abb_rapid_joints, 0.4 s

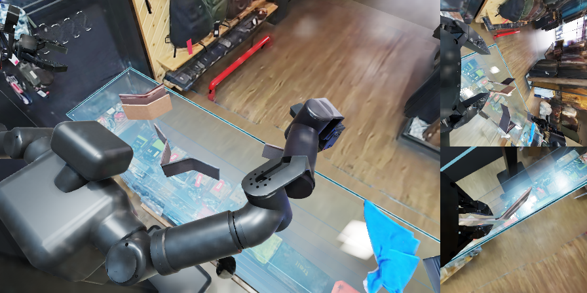R joints 61 -145 -52 -65 -40 43 74, 578 -346 79, -1 0 -100, 91 -41 -1, 25. L joints 41 55 96 -118 24 65 -95, 269 539 255, 68 -42 -60, -51 -86 2, 103. Camera 48 -411 890, 40 35 -84, 66 -75 0
T_ROB_R: MoveAbsJ [60.8,-144.8,-52.0,-65.0,-40.4,42.7,73.8], vmax, fine, tool0;
T_ROB_R: g_MoveTo 25.2;
T_ROB_L: MoveAbsJ [41.3,55.2,96.4,-118.4,24.1,64.9,-94.6], vmax, fine, tool0;
T_ROB_L: g_MoveTo 103.0;

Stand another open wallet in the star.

T_ROB_R: MoveAbsJ [61.0,-144.5,-52.2,-65.6,-40.6,43.0,73.0], vmax, fine, tool0;
T_ROB_R: g_MoveTo 0.0;
